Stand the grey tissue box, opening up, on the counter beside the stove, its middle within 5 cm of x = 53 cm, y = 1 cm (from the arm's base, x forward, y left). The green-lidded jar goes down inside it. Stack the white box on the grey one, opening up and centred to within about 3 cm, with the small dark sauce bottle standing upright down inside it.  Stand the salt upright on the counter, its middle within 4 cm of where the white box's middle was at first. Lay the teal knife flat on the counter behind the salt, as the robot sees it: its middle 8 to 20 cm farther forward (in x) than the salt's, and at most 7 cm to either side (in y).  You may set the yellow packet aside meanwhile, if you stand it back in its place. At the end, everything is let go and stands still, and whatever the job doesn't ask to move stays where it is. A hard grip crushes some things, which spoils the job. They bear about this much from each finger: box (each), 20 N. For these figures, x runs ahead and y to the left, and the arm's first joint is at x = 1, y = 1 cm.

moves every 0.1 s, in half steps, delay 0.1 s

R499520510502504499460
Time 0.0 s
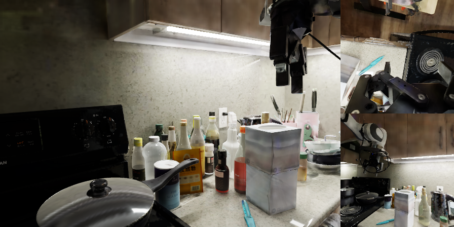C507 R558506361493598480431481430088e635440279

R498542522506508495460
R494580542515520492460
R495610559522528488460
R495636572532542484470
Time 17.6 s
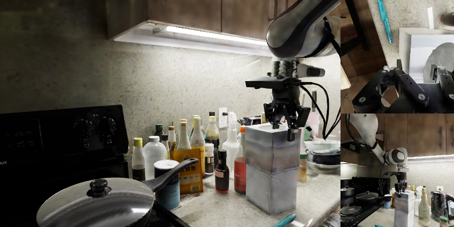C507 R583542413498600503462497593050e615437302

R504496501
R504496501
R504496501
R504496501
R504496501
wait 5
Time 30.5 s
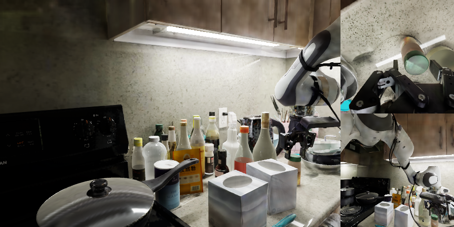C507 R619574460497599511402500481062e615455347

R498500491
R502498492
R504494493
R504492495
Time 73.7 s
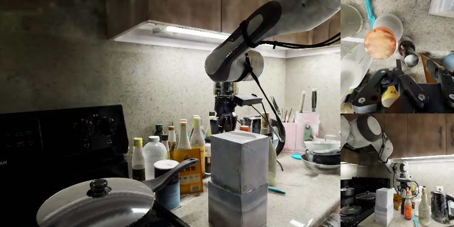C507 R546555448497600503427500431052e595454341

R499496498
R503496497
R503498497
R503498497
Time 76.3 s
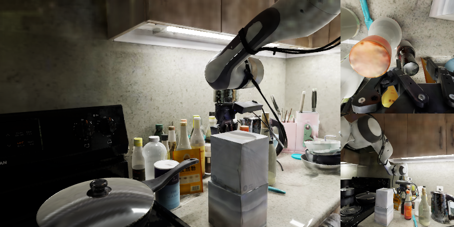C507 R547561446498600502427500431052e594455341

R489526516
R491518516
R491516516
R491514516
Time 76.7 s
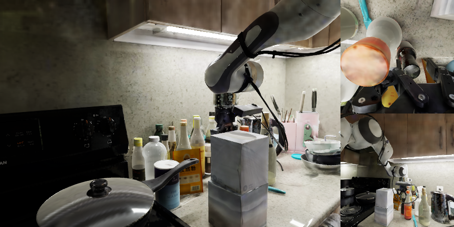C507 R547563446498600502427500431052e594455342

R491512516
R491512516
R491512516
R492512514
R493510510
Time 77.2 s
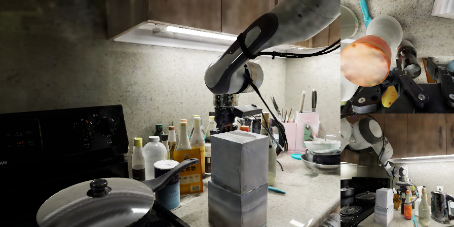C507 R547564447498600503427500431052e594456342

R493504508
R494498507
R496496507
R497496503
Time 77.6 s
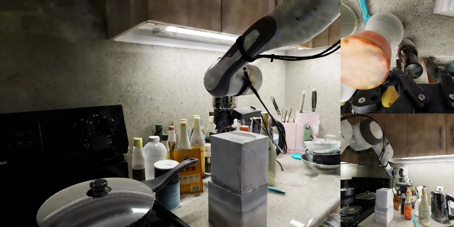C507 R546565448498600503427501431052e593457343

hold
hold
hold
R501500496
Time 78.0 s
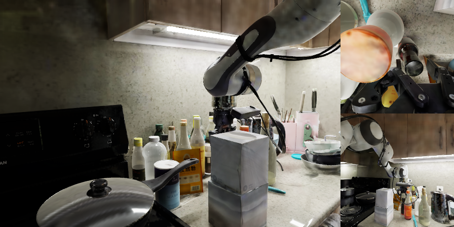C507 R545565448497600504427500431052e593457343

hold
hold
hold
hold
hold
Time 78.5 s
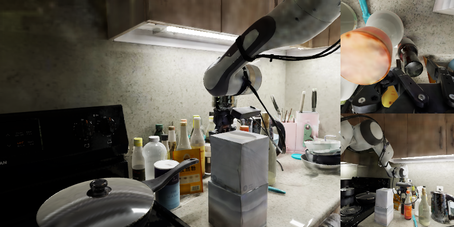C507 R545565448497600503427500431052e593457343

hold
R500498500500500500460
R500500500500500500460
R500500500500500500460
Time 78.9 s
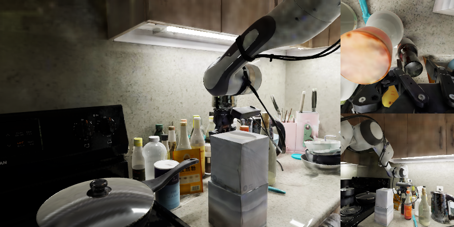C507 R546565448497600503427500431045e593457343

R500500500500500500460
R501500498500500500467
R501500498500500500467
R501500498500500500467
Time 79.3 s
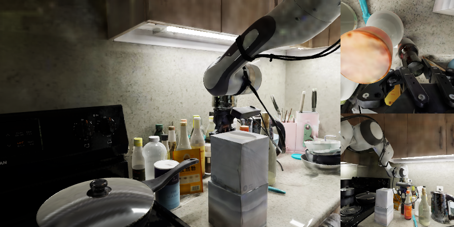C507 R546565448497600503427500431033e593457343

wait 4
R501478498
R499458496
R492422477
R487388461
R478358433502506501490
R474340413502512499490
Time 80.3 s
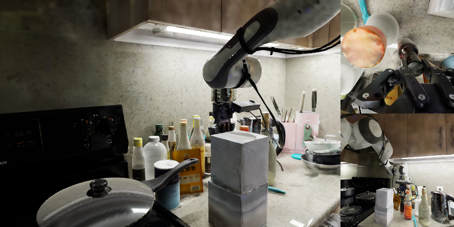C507 R543555445496600501428498431033e595453339

R471334400502524499490
R475336395503530497490
R486336408503538497490
R495334425504542495490
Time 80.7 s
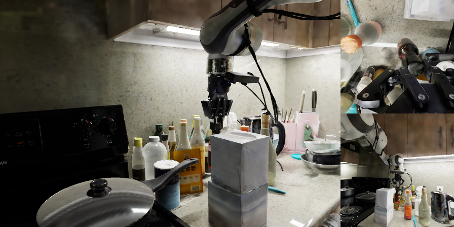C507 R537534433495600500422496437033e598447330

R504328445506540495490
R509322463506538495490
R515332465506522495490
R520344462506510493490
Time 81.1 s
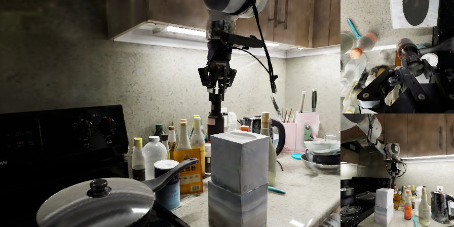C507 R535509423494600500413495451033e603442321

R530372442506492493490
R535394423508480494490
R542430408508472494490
R547458399508468494490
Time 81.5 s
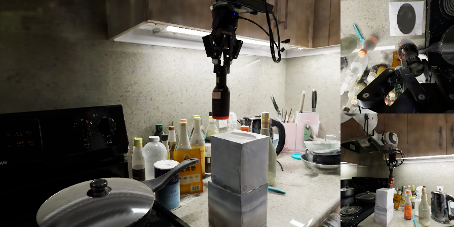C507 R538490414495600500416495446033e606440315

R549502406508470494490
R547536418508474494490
R540556443507482496490
R531564467509488497490
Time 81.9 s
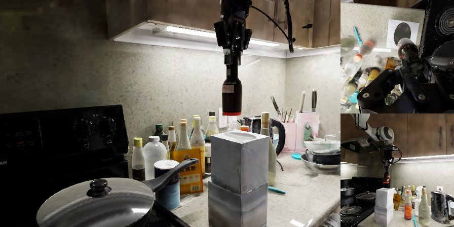C507 R542488401496600499425496434033e613437305

R522556488509494498490
R517544499511498499490
R512524503511500499490
R511508505511500499490
